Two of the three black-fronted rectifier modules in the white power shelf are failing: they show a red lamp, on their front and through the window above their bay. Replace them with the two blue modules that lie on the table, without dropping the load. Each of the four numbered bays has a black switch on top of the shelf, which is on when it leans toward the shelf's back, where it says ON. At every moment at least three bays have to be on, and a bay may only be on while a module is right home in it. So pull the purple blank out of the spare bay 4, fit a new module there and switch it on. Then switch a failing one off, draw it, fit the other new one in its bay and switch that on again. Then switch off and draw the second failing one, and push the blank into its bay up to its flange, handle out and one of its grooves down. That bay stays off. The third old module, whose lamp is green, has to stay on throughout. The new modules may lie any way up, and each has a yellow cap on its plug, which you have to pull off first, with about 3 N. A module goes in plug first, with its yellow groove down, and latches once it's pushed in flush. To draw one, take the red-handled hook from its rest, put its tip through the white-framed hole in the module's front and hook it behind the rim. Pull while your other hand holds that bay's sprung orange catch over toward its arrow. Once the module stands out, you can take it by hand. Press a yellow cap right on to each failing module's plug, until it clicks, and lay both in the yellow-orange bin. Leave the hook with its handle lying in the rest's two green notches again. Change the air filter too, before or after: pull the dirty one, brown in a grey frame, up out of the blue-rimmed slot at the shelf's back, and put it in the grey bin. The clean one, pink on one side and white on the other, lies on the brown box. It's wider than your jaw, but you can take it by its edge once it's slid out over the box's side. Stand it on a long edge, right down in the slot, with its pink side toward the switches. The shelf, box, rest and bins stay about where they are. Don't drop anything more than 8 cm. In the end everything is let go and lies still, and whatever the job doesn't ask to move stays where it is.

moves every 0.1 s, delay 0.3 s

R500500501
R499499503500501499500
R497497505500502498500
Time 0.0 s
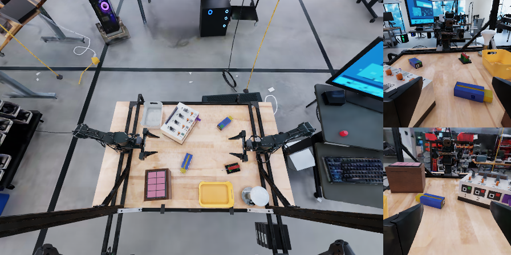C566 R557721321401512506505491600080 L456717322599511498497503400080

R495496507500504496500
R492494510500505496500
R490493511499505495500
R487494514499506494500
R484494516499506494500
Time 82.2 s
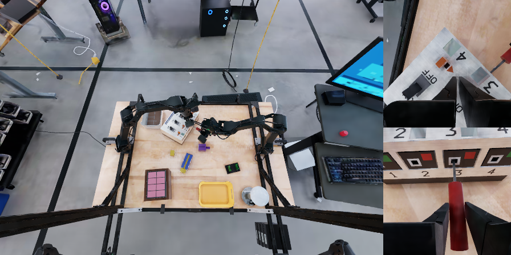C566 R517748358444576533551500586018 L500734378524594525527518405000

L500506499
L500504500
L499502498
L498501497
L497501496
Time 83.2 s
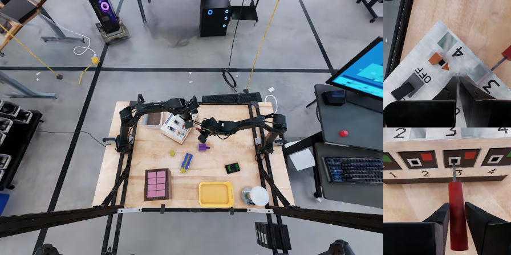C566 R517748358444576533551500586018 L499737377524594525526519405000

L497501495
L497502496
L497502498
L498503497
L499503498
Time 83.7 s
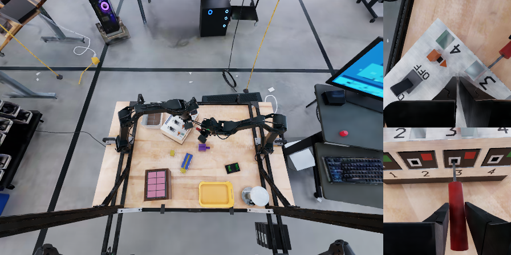C566 R517748358444576533551500586018 L499737376525593526527519406000

L499503498
L499502498
L499503498
L499502498
L499503498
L499503498
L499502498
L499502498
L499502498
L499503498
R502500500 L499503498
R503499498 L499502498
R503501498 L499502497
R503500499 L499503498
R504501498 L499503498
R503500498 L499502498
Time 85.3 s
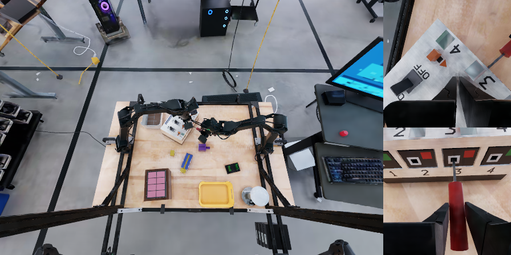C566 R518748358444576533551500586018 L499737376525593527527520406000

R503500498 L499502498
R504500498 L499503498
R505501498 L499502498
R504500498 L499503497
R504500498 L499503498
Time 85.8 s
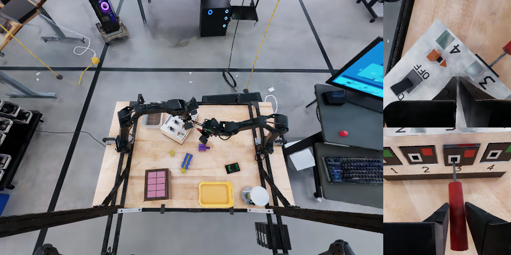C566 R519748357444576533551500586018 L499736376525593527527520406000

R505500497 L499503499
R505500498 L499503499
R504501497 L499503498
R504500497 L499503497
R505500497 L499502498
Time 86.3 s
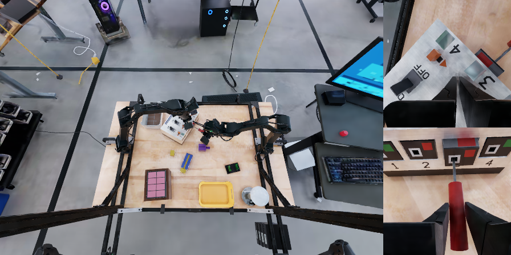C566 R521748356444576533551500586018 L499736376525593527527520406000

R505501498 L499503498
R504500498 L499503498
R504500497 L499503498
R504500497 L499503498
R505500498 L499503498
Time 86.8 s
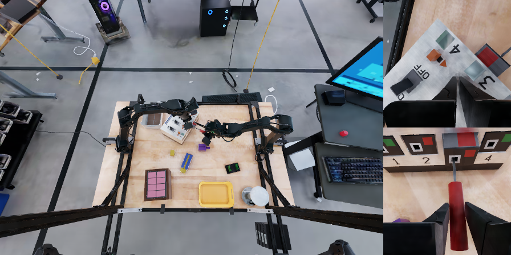C566 R523748355444576533551500586018 L499736376525593527527520406000

R505501498 L499503498
R504500498 L499503498
R503500498 L499502498
L499502498
L499503498
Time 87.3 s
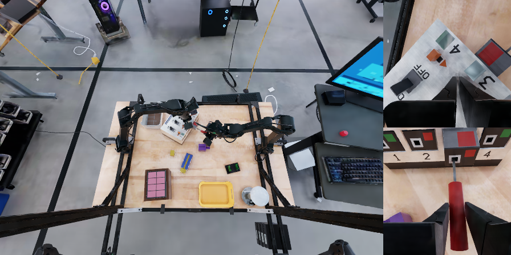C566 R525748353444576533551500586018 L499736376525593527527520406000

L499502499
L499503498
L499503498
L499503498
L498503498
R499499501 L501501502
R499497501 L504498506
R499497501 L503493504
R499498500 L501488502
R498497500 L501486499
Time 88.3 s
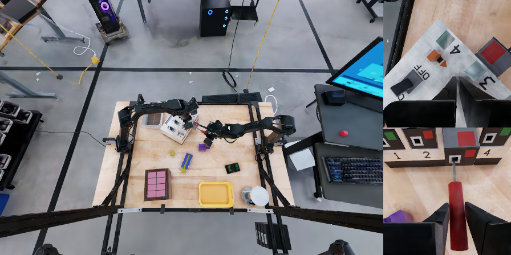C566 R526748353444576533551500586018 L499736376525593526527519406000

R498498500 L500484499
R499498500 L500485499
R499498500 L500485500499500500540
R498498500 L500486501499500500540
R499498501 L499486501499500500540
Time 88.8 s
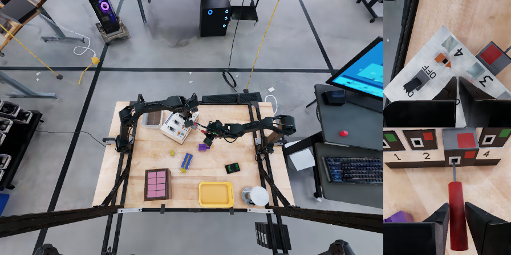C566 R526748353444576533551499586018 L499732377524594525527519405000

L500488500500500500534
L500489499500500500521
L500491501500500500510
L500491500
L500492500
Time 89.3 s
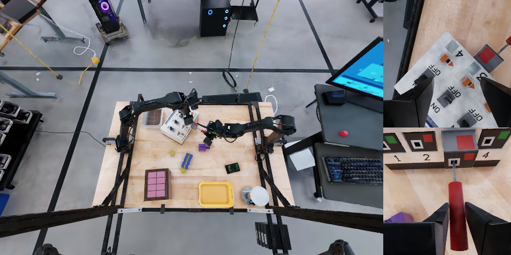C566 R526747354444576533551500586018 L499724377524594524527518405057

L500492500
L500494500
L500497501
R501500498
R503500498
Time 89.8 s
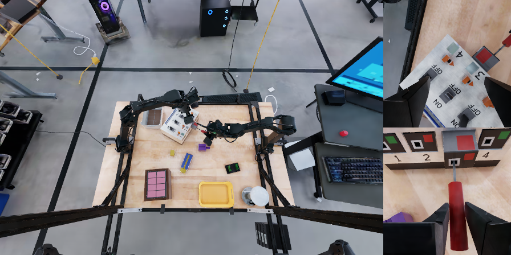C566 R526747353444576533551500586018 L499720376524594524526518405062

R505500498
R504500498
R504501498
R503501498
R504501499
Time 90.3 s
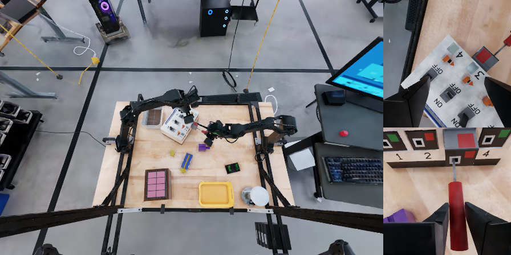C566 R527747353444576533550500586018 L499719377524594524526518405062

R504499498
R504500498
R504500498
R505501498
R504501498
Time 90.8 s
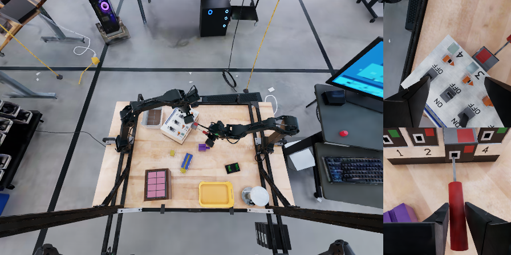C566 R529747351444576533550500586018 L499719377524594524526518405062

R502500500
hold
hold
hold
hold
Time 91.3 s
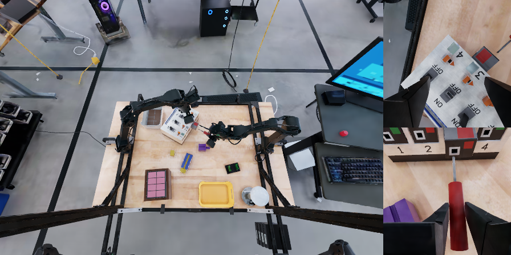C566 R530747351444576533550500586018 L499719377524594524526518405062

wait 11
R501500494499499500490
R504497479499495500490
R510495459500489500490
R517494442500484500490
R526495432500480500490
R534496428500477500490
R543499433500475500490
R548502439500475499490
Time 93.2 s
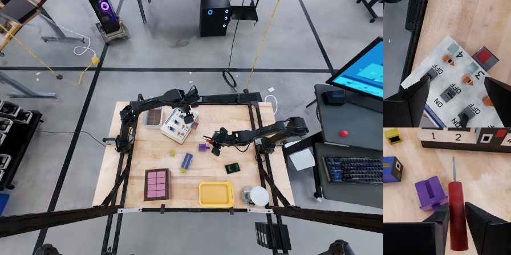C566 R535745333439576523535500594018 L499719377524594524526518405062

R549505450500477499490
R546507460500478500490
R540508471500482500490
R530506480500486500490
R518505489500491500490
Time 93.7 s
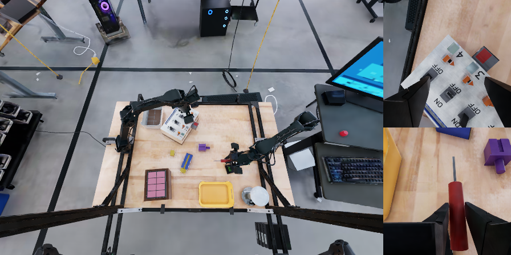C566 R557745303435576496494500600018 L499719377524594524526518405062

R507502496500496500490
R502500499
hold
hold
hold
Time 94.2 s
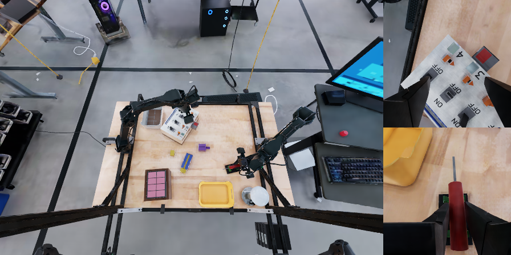C566 R568747296437576485477500597018 L499719377524594524526518405062

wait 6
L498499495
L494494484500502498500
L488489468500504496500
L481488457499505494500
L474488449499507492500
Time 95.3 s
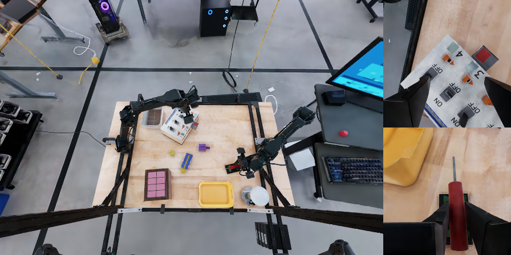C566 R568747296437576485476500597018 L499719375524594524526518405062

L468494449499507492500
L466498453498507493500
L467502460498506494500
L472504470498505495500
L483504482499503497500
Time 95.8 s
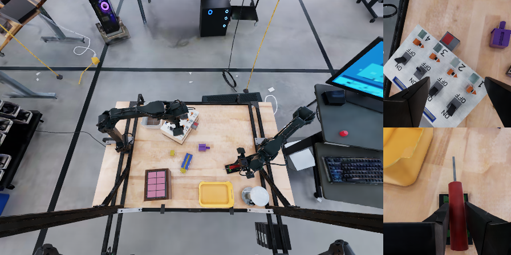C566 R568747296437576485476500597018 L487713353538590520518514403062

L493502493
L498501498
hold
hold
hold
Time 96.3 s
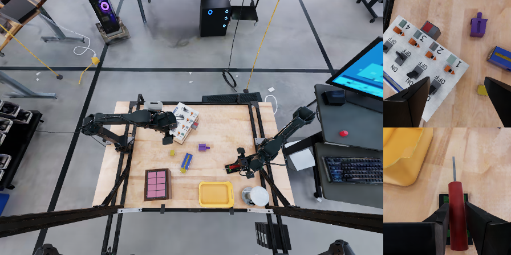C566 R568747296437576485477500597018 L478714342544588516513511401062

L499503499
L500510494499501499500
L500520488499502497500
L498530482498504496500
L495537478498505496500
L491541476498506495500
L487543475497506495500
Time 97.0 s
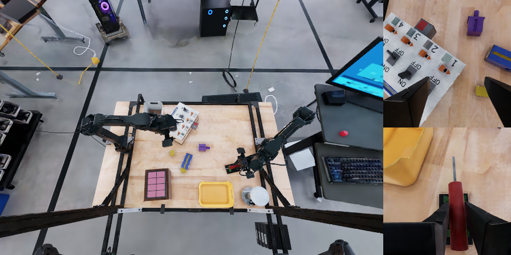C566 R568747296437576485477500597018 L478717340546588515512510401062

L483543476496505495500
L480541477497505495500
L479537480497505495500
L480530485497505496500
L483523489498504497500
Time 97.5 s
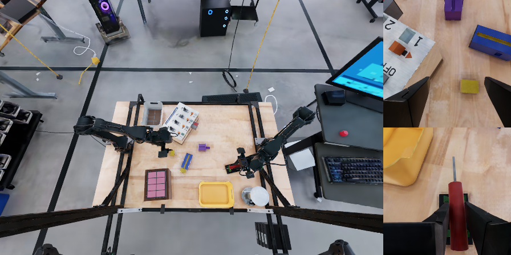C566 R568747296437576485477500597018 L473737329554584506504505400062

L490513493498502498500
L496505497
hold
hold
hold
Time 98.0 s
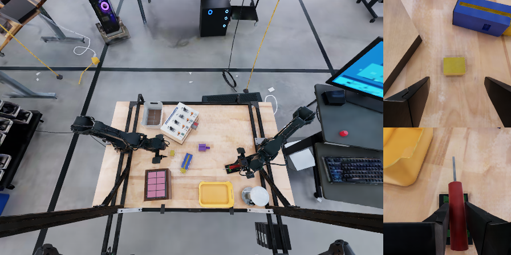C566 R568747296437576485477500597018 L464751321560580499497501400062

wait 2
R500503500 L503506500
R500506500 L508510499
R500508499 L510512499
R499507500 L509511499
R500508500 L509511500
R500507500 L510512500
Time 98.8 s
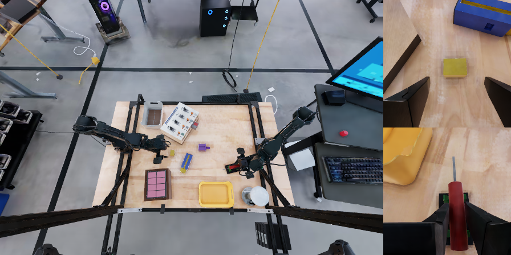C566 R568748296437576485477500597018 L466754321560580498497500400062

R500507499 L510512499
R500506500 L508508499
R500506499 L507506500
R500507500 L507506500
R500506501 L504503500501500500460
